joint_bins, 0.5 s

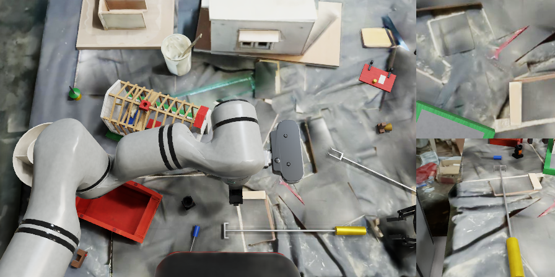R joints 12 70 -86 -31 -83 -109 43, 186 -380 48, 0 71 -71, 100 0 0, 29. L joints -88 -111 117 75 111 102 -174, 265 -46 95, 0 -5 -100, -100 -2 0, 29. Camera 108 2 853, 32 1 -95, 0 -100 -1

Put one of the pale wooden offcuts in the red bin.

128 128 128 128 128 128 128 117 126 122 132 120 131 122 130 116
